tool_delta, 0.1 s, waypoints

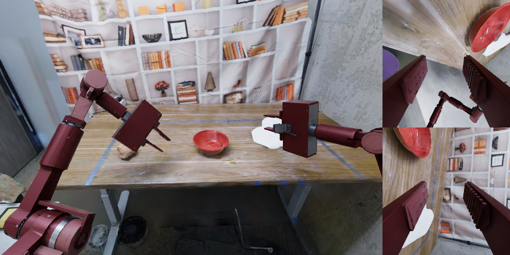R 282 319 579, -42 30 86, -14 -95 27, 41. L -103 399 551, 68 73 6, 50 -53 68, 42. Base. Camera 524, 0 51 86, 100 0 0

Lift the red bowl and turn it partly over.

R501501500500500500499 L499500500500500500498 B520500484
